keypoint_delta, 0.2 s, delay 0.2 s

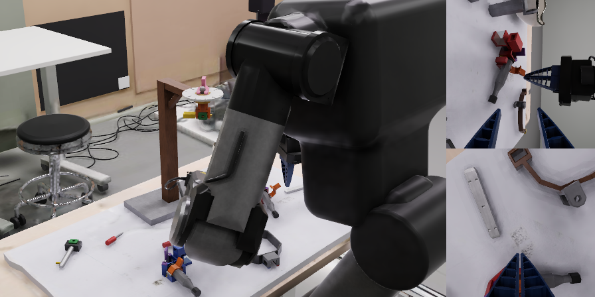R 168 716 1440, 0 100 0, 27 0 -96, 1. L 59 664 1284, 36 36 86, 23 -93 29, 39. Camera 768, 0 40 92, 100 0 0

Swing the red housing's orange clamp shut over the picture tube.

R491519497501499496498499504 L500500500499504499501496501
